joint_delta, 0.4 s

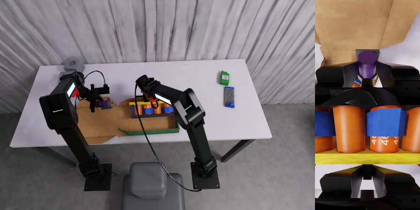R joints 35 123 86 -32 13 31, 410 -2 104, 43 2 -90, -5 100 0, 14. L joints 14 115 82 -59 23 95, 369 275 121, 8 -41 -91, 99 16 2, 34. Camera -159 -43 1004, 50 1 -87, -1 -100 -2

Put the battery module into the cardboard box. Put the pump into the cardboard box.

R502489505508507504486 L488484490468509545466
